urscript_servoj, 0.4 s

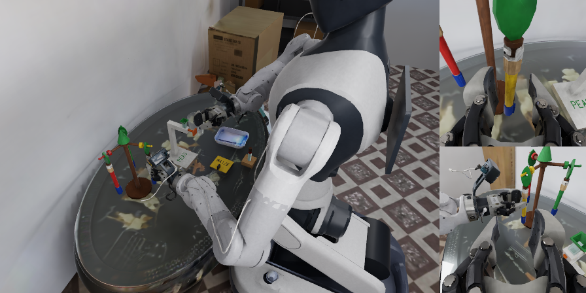R joints -24 -36 -15 -114 -26 5 -15, 402 20 301, 47 88 -9, 88 -47 0, 39. L joints 81 -58 -39 -84 43 24 23, 518 182 179, 98 -19 -6, -19 -98 7, 39. Camera -47 700 958, 34 -64 -69, -89 -47 0
servoj([-0.4182, -0.6200, -0.2658, -1.9812, -0.4608, 0.0880, -0.2609]) # right
rq_move(177) # right
servoj([1.4111, -1.0134, -0.6883, -1.4730, 0.7482, 0.4223, 0.4009]) # left
rq_move(176) # left

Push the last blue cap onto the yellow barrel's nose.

rq_move(175) # right
servoj([1.4461, -0.9878, -0.6885, -1.5192, 0.7491, 0.4417, 0.4115]) # left
rq_move(173) # left
